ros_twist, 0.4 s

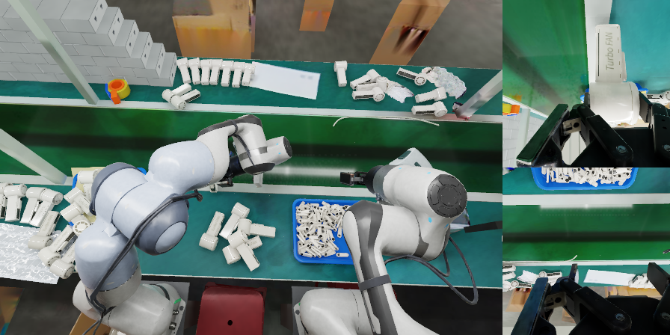R 355 -340 405, 50 2 -86, -2 100 1, 88. L 461 122 150, -1 75 -66, -100 2 3, 59. Camera 11 -21 1114, 45 0 -89, 3 -100 2

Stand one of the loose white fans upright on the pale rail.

right_twist: {linear: {x: 0.000, y: 0.000, z: 0.000}, angular: {x: 0.00, y: 0.00, z: 0.00}}
right_gripper: {position: 0.088}
left_twist: {linear: {x: -0.001, y: -0.001, z: 0.001}, angular: {x: 0.01, y: 0.01, z: 0.01}}
left_gripper: {position: 0.019}
